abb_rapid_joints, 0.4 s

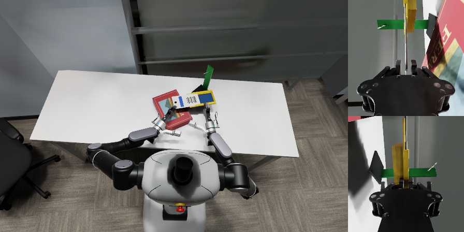R joints -2 27 -28 -101 -63 21 -7, 522 -174 126, 99 16 -1, 1 -3 100, 9. L joints -40 46 86 -102 32 27 22, 489 28 130, 83 -56 -3, -2 2 -100, 16. Camera -146 41 1258, 46 -1 -89, 3 -100 2
T_ROB_R: MoveAbsJ [-2.1,27.2,-28.4,-100.5,-63.5,21.0,-7.1], vmax, fine, tool0;
T_ROB_R: g_MoveTo 9.4;
T_ROB_L: MoveAbsJ [-40.3,46.0,85.7,-102.1,32.5,26.7,21.7], vmax, fine, tool0;
T_ROB_L: g_MoveTo 16.5;

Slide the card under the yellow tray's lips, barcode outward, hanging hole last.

T_ROB_R: g_MoveTo 0.0;
T_ROB_L: MoveAbsJ [-47.5,51.7,86.3,-91.2,33.1,-4.0,25.5], vmax, fine, tool0;
T_ROB_L: g_MoveTo 0.0;
